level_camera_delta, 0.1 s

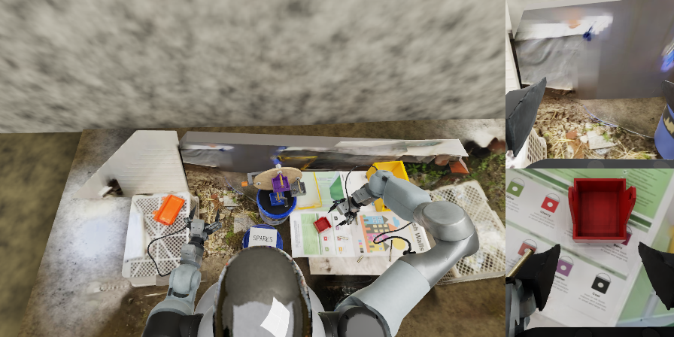R 345 1212 341, -45 87 -22, -43 0 90, 65. L -203 1067 351, 13 29 95, 99 0 -14, 92. Camera 1267, -1 90 44, 100 2 0

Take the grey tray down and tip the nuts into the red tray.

R502493502501500500501
